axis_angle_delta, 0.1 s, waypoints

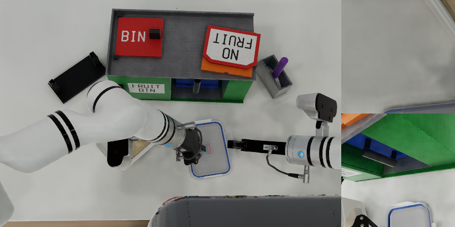R 289 -98 17, 24 71 -66, 10 -69 -72, 5. L 280 -25 16, 0 -47 -88, 100 1 0, 0. Camera 101 44 791, 32 -1 -95, -2 -100 0

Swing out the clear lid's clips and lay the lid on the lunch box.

right position: -0.1 0.4 -0.1; rotation: 0.98 0.05 0.17 4.0; gripper: 0.0
left position: 3.0 -0.1 0.0; rotation: -0.40 -0.79 -0.48 0.7
